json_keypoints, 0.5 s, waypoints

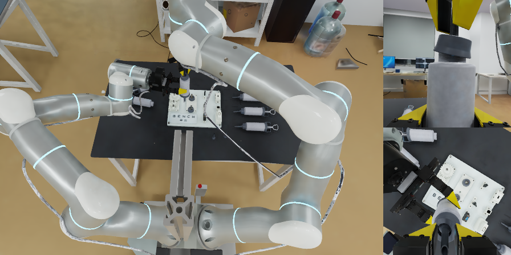R 569 57 347, 0 0 -100, 51 -86 0, 19. L 570 55 246, -16 -99 0, -99 16 0, 43. Camera -95 20 1034, 49 0 -87, 4 -100 3
{"right": {"points": [568.9, 56.7, 466.9, 559.4, 73.5, 346.9, 578.9, 40.3, 346.9]}, "left": {"points": [589.2, 173.2, 245.7, 538.3, 60.0, 245.6, 600.8, 49.6, 245.8]}}

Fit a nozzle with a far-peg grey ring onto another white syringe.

{"right": {"points": [569.2, 56.1, 451.1, 559.4, 73.2, 331.1, 579.3, 39.2, 331.1]}, "left": {"points": [589.3, 173.2, 245.8, 546.0, 58.8, 245.6, 593.2, 50.9, 245.7]}}
